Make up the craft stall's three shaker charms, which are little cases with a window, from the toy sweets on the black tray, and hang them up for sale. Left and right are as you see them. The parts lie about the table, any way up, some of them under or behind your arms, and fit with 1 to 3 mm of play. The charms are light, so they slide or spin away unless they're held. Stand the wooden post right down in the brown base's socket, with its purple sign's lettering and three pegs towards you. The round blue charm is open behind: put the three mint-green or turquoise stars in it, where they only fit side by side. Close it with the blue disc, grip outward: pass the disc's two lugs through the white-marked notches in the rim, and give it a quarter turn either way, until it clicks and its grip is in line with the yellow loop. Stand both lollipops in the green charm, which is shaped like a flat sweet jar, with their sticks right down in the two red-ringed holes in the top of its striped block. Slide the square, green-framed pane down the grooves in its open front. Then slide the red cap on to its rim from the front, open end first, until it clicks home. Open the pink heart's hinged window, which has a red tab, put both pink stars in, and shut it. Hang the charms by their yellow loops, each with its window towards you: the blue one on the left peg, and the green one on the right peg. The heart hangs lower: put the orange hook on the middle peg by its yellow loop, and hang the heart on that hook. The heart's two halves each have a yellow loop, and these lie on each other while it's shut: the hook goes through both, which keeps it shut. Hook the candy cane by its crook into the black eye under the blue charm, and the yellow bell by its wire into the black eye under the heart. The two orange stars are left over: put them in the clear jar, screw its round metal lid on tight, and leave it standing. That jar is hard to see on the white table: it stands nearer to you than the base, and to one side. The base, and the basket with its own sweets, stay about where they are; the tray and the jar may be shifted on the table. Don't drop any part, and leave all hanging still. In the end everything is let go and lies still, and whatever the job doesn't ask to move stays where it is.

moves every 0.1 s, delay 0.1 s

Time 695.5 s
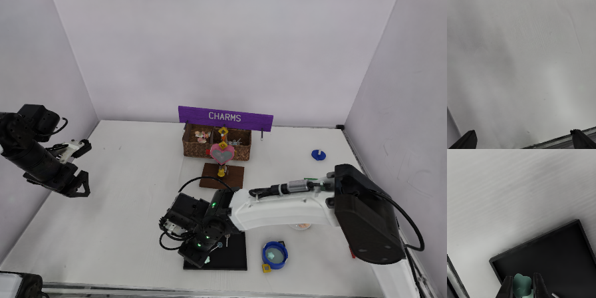C542 R484665330470595513542501591016 L407631355509597525594500466084

R538493499
R536477503502499505500
R530467507504499509500
R528469507504498509500
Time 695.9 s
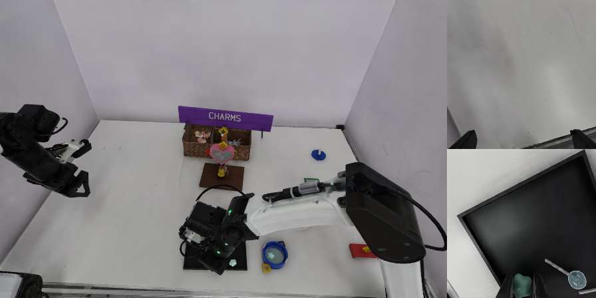C542 R500668328476596511544500590016 L407631355509597525594500466084

R530474505503497508500
R532479505503497507500
R533481504503497506500
R534480504503497506500
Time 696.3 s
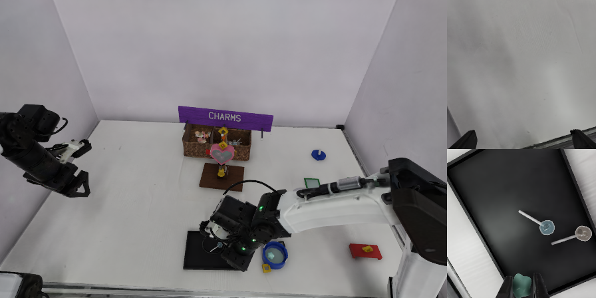C542 R511665329474596512544501590016 L407631355509597525594500466084

R533479504503497506500
R532481503503497506500
R534483502503497505500
R534485502503496505500
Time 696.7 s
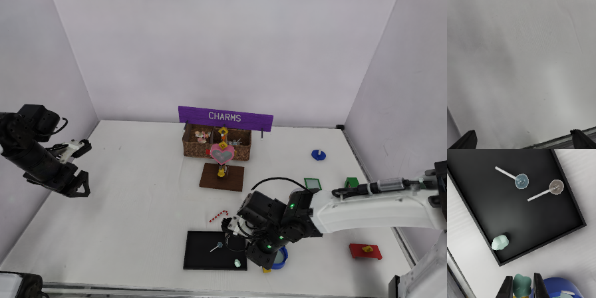C542 R526662329472595513544501590016 L407631355509597525594500466084

R533486502503496504500
R522487502503496504500
R518489501502496503500
R518491499501496502500
